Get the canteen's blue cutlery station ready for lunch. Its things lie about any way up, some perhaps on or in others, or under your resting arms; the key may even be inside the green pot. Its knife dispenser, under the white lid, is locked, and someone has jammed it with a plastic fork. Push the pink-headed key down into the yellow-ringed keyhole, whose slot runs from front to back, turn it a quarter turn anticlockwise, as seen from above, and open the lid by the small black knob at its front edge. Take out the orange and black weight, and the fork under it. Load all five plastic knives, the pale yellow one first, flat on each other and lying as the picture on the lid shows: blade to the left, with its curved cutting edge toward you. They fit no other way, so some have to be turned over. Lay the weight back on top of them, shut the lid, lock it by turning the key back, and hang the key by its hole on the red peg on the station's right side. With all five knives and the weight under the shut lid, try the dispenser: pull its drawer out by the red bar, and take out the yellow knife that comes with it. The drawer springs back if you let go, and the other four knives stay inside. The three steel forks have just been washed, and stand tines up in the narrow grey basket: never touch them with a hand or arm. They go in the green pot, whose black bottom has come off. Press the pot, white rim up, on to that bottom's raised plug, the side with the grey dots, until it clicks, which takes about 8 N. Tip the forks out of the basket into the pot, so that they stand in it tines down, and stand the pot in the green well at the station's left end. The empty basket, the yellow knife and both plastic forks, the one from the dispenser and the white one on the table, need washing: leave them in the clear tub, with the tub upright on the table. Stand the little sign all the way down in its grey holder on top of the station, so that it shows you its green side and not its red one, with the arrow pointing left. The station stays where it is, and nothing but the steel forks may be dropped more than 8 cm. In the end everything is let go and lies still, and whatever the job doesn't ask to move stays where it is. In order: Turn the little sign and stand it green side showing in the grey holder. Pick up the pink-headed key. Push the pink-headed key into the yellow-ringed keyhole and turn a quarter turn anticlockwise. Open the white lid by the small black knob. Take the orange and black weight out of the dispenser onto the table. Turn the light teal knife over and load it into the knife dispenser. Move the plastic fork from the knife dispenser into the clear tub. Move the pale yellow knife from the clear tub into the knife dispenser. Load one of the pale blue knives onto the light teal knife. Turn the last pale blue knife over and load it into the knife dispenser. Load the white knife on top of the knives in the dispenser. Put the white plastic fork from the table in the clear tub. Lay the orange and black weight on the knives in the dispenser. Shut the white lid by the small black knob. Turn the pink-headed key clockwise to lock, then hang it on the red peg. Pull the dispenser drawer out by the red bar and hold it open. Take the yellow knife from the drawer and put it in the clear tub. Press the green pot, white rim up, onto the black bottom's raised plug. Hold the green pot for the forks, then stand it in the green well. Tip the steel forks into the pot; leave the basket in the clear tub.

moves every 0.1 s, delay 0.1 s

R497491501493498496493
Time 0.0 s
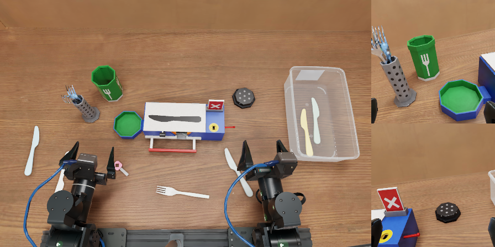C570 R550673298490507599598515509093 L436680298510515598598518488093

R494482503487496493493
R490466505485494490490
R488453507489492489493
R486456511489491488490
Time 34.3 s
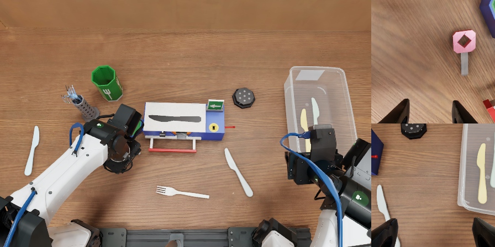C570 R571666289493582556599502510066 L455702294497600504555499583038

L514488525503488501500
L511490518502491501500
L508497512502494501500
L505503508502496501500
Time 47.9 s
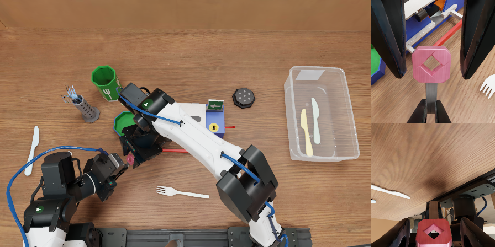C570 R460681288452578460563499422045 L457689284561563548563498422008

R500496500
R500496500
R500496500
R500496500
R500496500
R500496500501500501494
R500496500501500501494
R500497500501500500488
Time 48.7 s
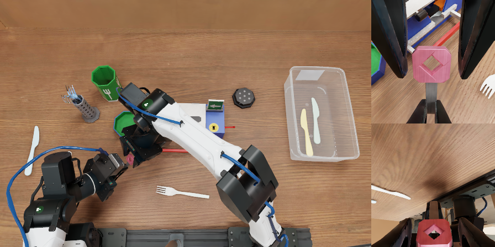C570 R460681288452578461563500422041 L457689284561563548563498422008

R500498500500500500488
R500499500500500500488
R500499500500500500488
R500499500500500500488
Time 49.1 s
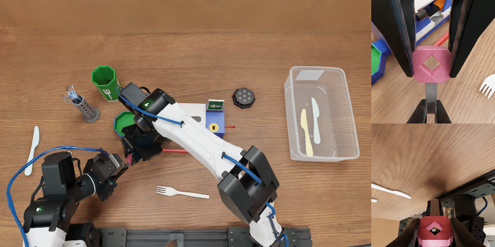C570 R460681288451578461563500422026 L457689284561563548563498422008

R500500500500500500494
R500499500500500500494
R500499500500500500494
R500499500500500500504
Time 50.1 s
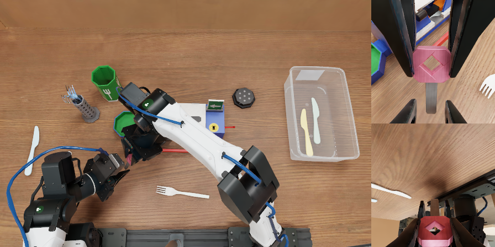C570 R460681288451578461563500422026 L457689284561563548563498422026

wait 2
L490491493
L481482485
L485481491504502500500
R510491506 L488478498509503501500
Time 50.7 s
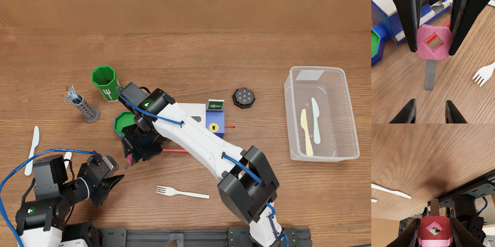C570 R460681288451578461563500422026 L452688280560566545566492425026

R522483511501501499500 L486480497506501501500
R529476517 L481480496504498501500
R521481518504501502500 L487486500505500501500
R522484519505501502500 L488489504505498502500
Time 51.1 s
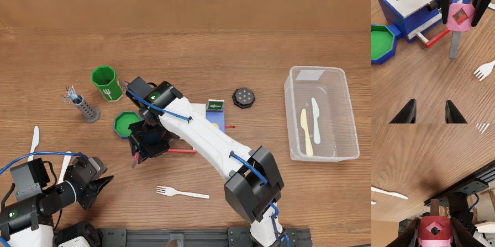C570 R467676290453579461561497421026 L447682278557566549569493428026

R528488518504502499500 L486490505502494502500
R535487520504503498500 L481490506499489502500
R538488525506505497500 L478491506497487503500
R539490525507506496500 L477493506495486502500
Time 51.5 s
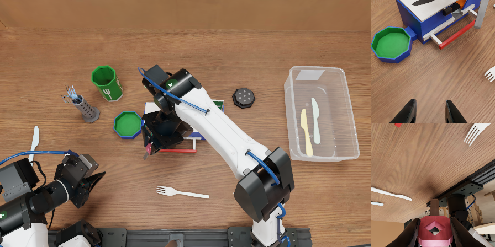C570 R475672293454580463558496419026 L443679280553566553573497432026

R539494524507507495500 L476494505494485502500
R541497524507509492500 L474494506493482502500
R543500523507511490500 L471492506493480502500
R535503517505510490500 L476494504494483502500
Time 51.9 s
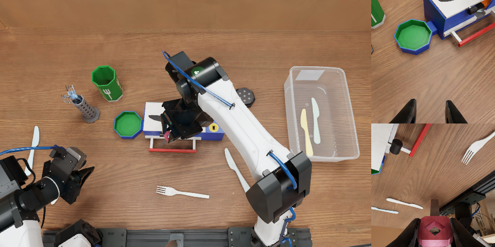C570 R487668301454585472550499414026 L436675282543570557582497442026

R536506515505512488500 L473494505493481502500
R539510515504515486500 L469493506493479502500
R542514516504519484500 L463490508492476503500
R542516518505520483500 L462489508492475503500
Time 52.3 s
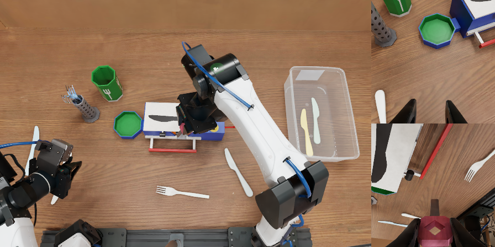C570 R499666307461591486538503408026 L426672285528575560592497460026

R541519517505521483500 L461489507492474504500
R541521516504521482500 L460489506492473504500
R541524516504522482500 L471494503494480503500
R540525515505522482500 L482499500496487502500
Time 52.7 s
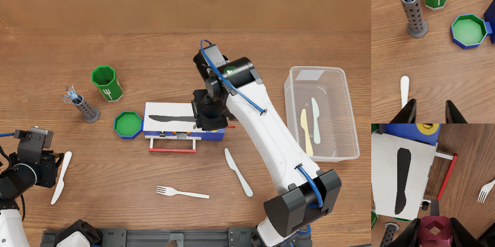C570 R508668312472596501520506402026 L416667288512580559598498482026

R531521510502516486500 L490502498498492501500
R528521507501514487500 L494500498499495501500
R525522508501513489500 L495500499500497501500
R525524507500513489500 L496500499
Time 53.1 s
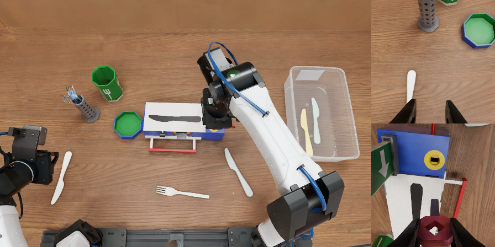C570 R515673316484598509506510401026 L413668288508582556599498489026

R520519504499510491500 L497499499
R515519502497506493500 L498500499
R511520501496504494500
R509523500495503495500
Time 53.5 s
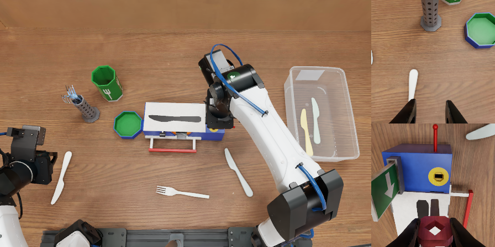C570 R519675317491599512499512401026 L412668288507582556600499490026

R509526500494502495500
R509529500493502495500
R508530500492502494500
R508531500492502494500
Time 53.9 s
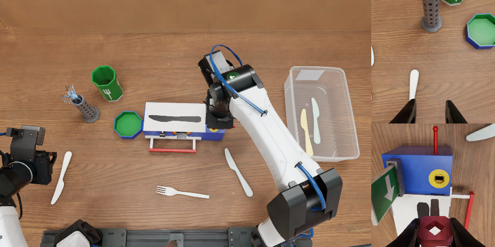C570 R519676318492599511499511401026 L412667288506582557600499491026

R508527499493502495500
R508523499494502495500
R508522499494501496500
R508522499494501496500
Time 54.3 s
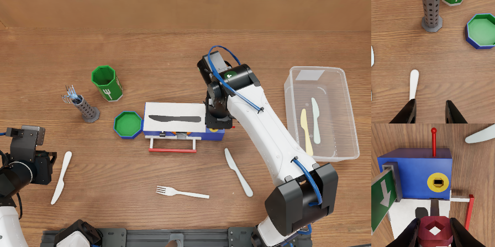C570 R519678318493599509498509400026 L412667288506582557600499491026

R508521499494501496500
R508521499494502496500
R507518499495501496500
R504510499498501498500
R502504500
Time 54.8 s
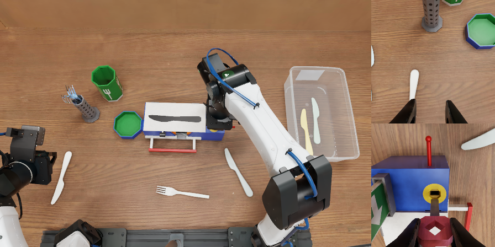C570 R520683318496600505497504400026 L412667288506582557600499491026

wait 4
R499499501
R498500501
R498500501
hold
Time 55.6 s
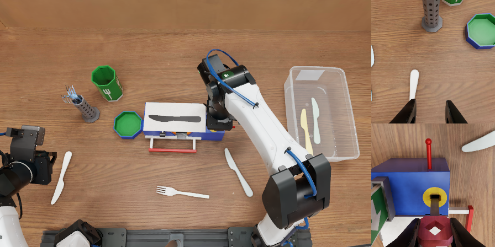C570 R521684318497600505497504400026 L412667288506582557600499491026

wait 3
R499504500499500500500
R499508500497500500500
R499508500
R499510499496500499500
R499509499497500499500
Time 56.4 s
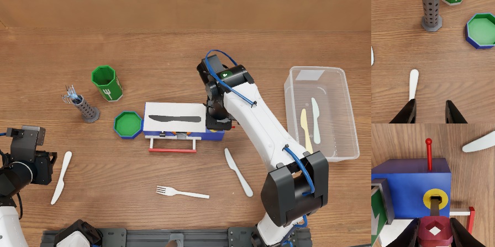C570 R521685318497600503497503400026 L412668288506582557600499491026

R499509499497500499500
R499510499497500499500
R500511499496500499500
R500511499496500499500
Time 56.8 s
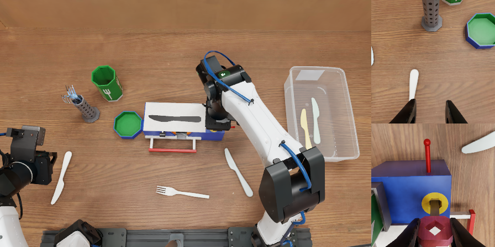C570 R521687318498600501496501400026 L412668288506582557600499491026

R500508499497500499500
R500505499
R500503499
R500503499
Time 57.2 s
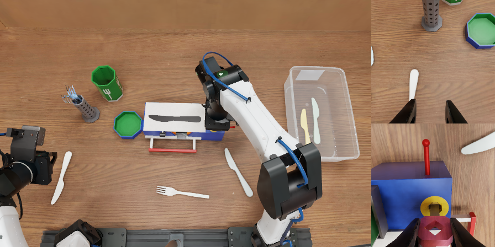C570 R521689318499600499496499400026 L412668288506582557600499491026

R500503499
R500503499
R500502499
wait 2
R500502500500491500500
R499503501500483500500
R500503501500476500500
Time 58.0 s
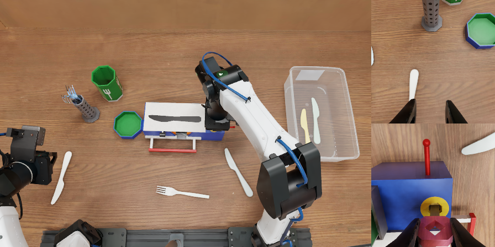C570 R521689318499600499499499400026 L412668288506582557600499491026

R500503501500472500500
R501503501500470500500
R501504501500468499500
R500504501500468499500
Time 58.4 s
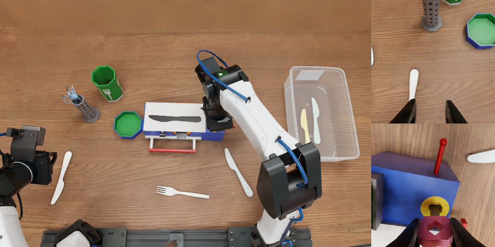C570 R520689318498600499523499403026 L412668288506582557600499491026

R501504501500468499500
R501504502500468499500
R501504502501467499500
R501504502501467498500
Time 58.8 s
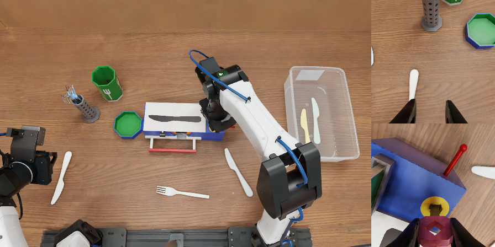C570 R520689318498600498549499413026 L412668288506582557600499491026

R501504502501467498500
R501504502501467498500
R501504502501467498500
R501504502501467498500
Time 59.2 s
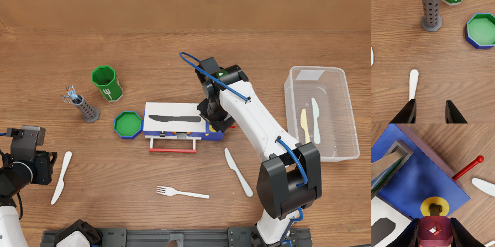C570 R520689318498600497572500431026 L412668288506582557600499491026

R500504502501467498500
R500504502501467498500
R500504502502467498500
R500504502502467498500
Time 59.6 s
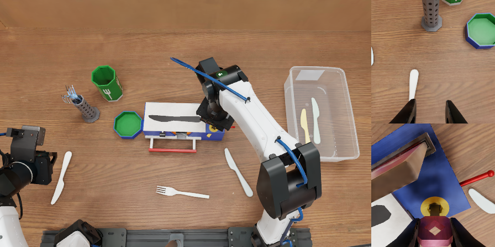C570 R520689318499600497589500454026 L412668288506582557600499491026

R500504502501467498500
R500504502502467498500
R500504502502467499500
R500504502502467499500
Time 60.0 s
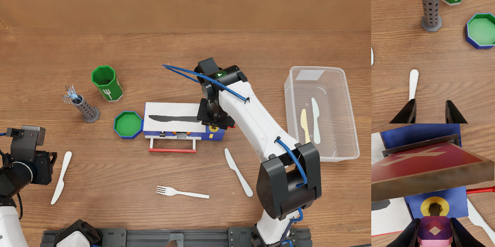C570 R520689318499600497598500478026 L412668288506582557600499491026

R500504502502467499500
R500504502502476499500
R500504502502484499500
R500503502502495499500
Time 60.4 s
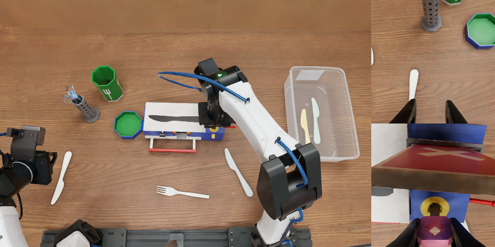C570 R520689317500600497600500507026 L412668288506582557600499491026

R500502502502503499500
R500502502502508499500
R500501503502512499500
R500501503502510499500
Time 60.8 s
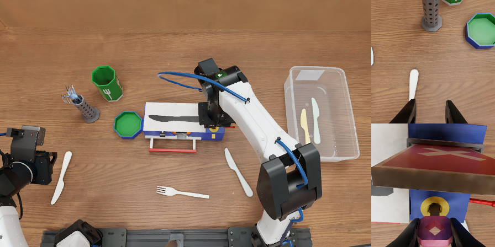C570 R520689317500600497600500506026 L412668288506582557600499491026

R500501503502506499500
R500501503502503499500
R500501503
R500501503
